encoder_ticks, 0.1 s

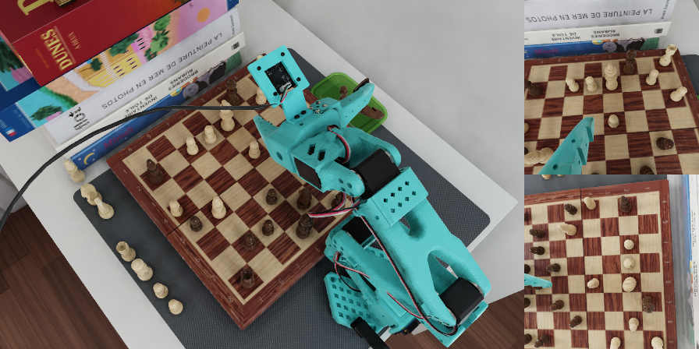R joints 1 -77 57 51 -88, 183 -15 147, 87 -1 -49, -3 -100 -2, 110. Camera -26 180 559, 34 -29 -89, -64 -77 1
2061,1171,2696,2630,1042,110

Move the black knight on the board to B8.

2066,1198,2661,2753,1039,110
